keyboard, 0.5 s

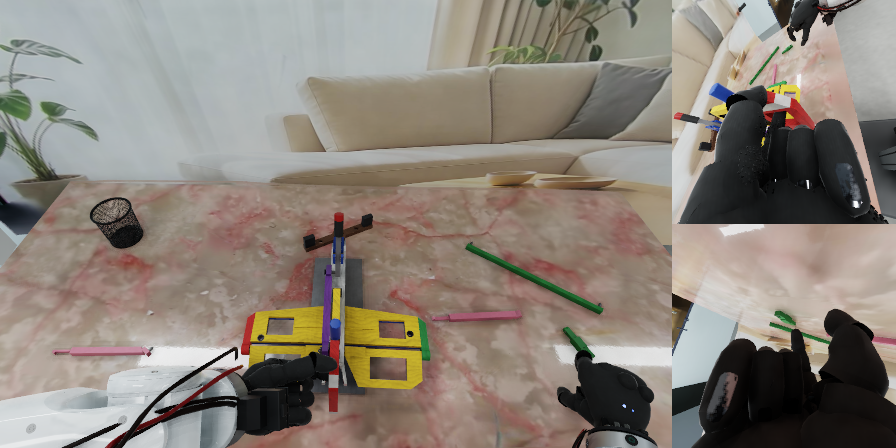R 420 644 230, -18 81 55, -69 30 -66, 36, tips -6 -132 192, 6 -172 189, -26 -133 97, -14 -131 88, 7 -125 77. L -2 499 195, 94 -2 34, 2 100 2, 26, tips -43 131 192, -34 153 185, -41 124 94, -31 126 85, -12 122 85. Camera 689, 1 73 68, 100 -1 0

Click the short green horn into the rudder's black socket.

R> d16 f1 w16 k3 e6 j3 z3 L> x14
